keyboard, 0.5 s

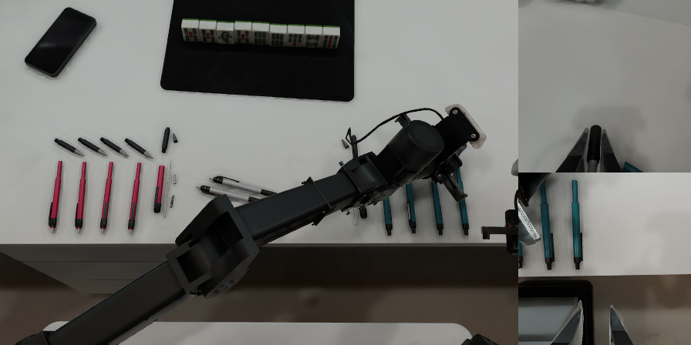R 389 744 204, 0 96 28, 100 1 -2, 23. L 345 814 375, 80 43 43, 48 0 -88, 10. Camera 850, 0 93 37, 100 0 0

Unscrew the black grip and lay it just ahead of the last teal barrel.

R> f1 L> f13 x10
